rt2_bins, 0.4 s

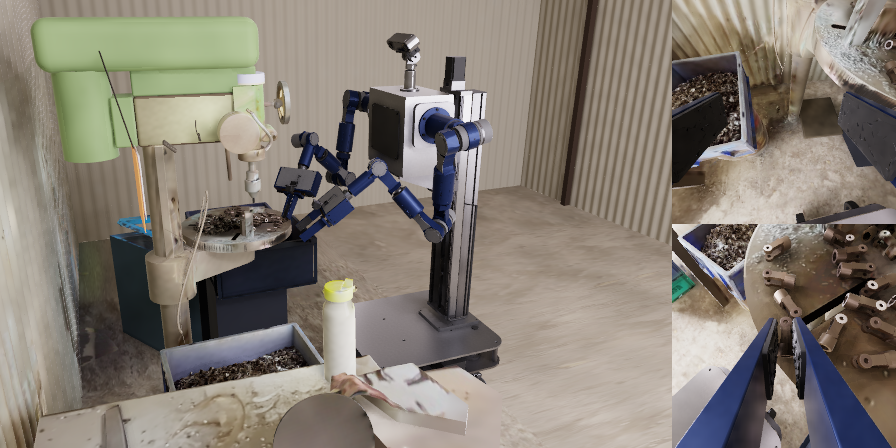R 493 -53 22, 48 44 -76, 68 -73 0, 10. L 514 194 52, 77 -14 -62, -18 -98 0, 86. Base. Camera 1039 1834 702, -34 -88 -34, -93 36 0

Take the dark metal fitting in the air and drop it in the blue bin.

0 126 127 139 125 129 130 255 128 128 128 128 128 128 0 128 128 128
